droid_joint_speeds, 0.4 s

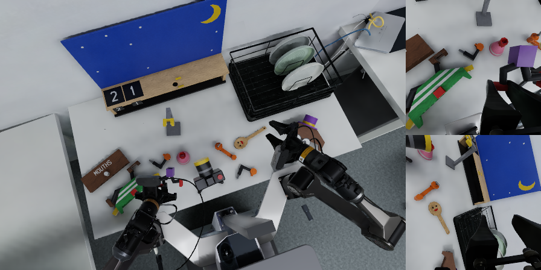R joints 29 24 -32 -13 38 -53, 188 -220 277, 84 32 -44, 52 -22 83, 47. L joints -48 38 -23 13 48 -35, 145 197 133, 47 -27 -84, -35 -93 10, 27. Camera 23 72 1080, 26 -8 -96, -32 -95 0

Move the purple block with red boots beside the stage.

[0.17, 0.09, -0.07, -0.09, 0.04, -0.21, 0.56, 0.12, 0.17, -0.34, -0.38, 0.02, 0.39, 1.00]
